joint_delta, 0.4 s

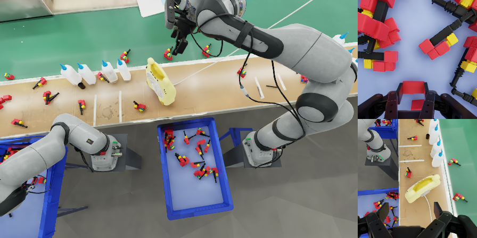R joints 31 -5 19 -96 19 108 -45, 335 34 523, -2 42 -91, 100 3 -1, 89. L joints -33 -52 149 -117 58 151 -3, -195 986 -105, 0 -1 -100, 97 -26 0, 44. Camera -221 25 1179, 32 -1 -95, -3 -100 0

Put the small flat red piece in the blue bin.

R500500500500500500500501 L504486495510505497500459
